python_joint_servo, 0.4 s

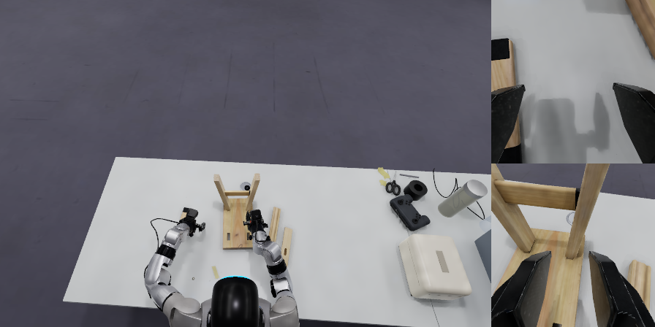R joints -36 -8 9 -16 45 68 -41, 401 -52 150, 89 16 -42, 18 -98 0, 29. L joints -46 49 -35 17 -63 55 2, 395 185 55, 60 -20 -78, -30 -95 2, 69. Camera -97 -5 1207, 57 -1 -82, 2 -100 3
right.servo_j([-0.620, -0.139, 0.155, -0.276, 0.780, 1.188, -0.707])
right.gripper.move(0.029)
left.servo_j([-0.799, 0.856, -0.608, 0.300, -1.092, 0.965, 0.027])
left.gripper.move(0.069)

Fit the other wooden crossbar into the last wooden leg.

right.servo_j([-0.467, -0.085, 0.002, -0.545, 0.909, 1.406, -0.880])
right.gripper.move(0.044)
left.servo_j([-0.910, 0.849, -0.668, 0.639, -0.959, 0.841, -0.181])
left.gripper.move(0.070)
